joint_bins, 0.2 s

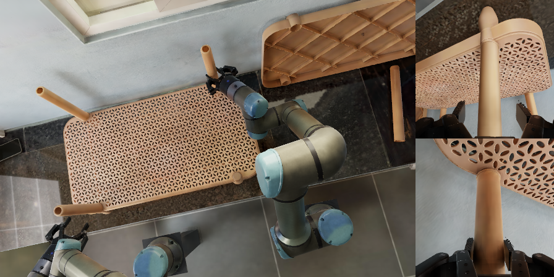R joints 95 -60 117 -203 -71 -14, 661 -34 260, 73 41 -55, -50 87 -1, 42. L joints 158 -96 138 -121 -145 105, 198 580 289, 72 -40 -57, 50 87 3, 69. Camera 140 -49 1546, 20 7 -98, -21 -97 -11

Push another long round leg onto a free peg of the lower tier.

128 128 128 127 129 128 204 128 128 128 128 128 128 203
